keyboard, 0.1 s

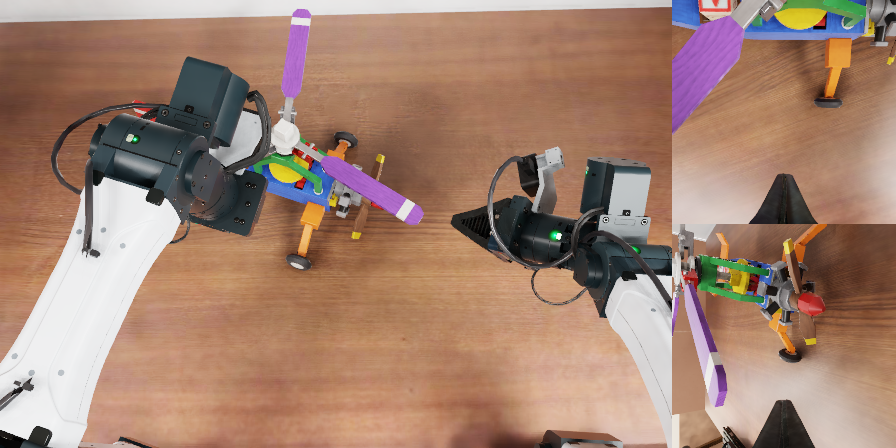R 153 731 282, -77 49 40, 54 84 1, 0. L -125 675 282, 8 97 24, 95 0 -31, 0. Camera 904, -1 93 36, 100 1 0

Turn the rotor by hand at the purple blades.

L> a3 r7 w11 q1
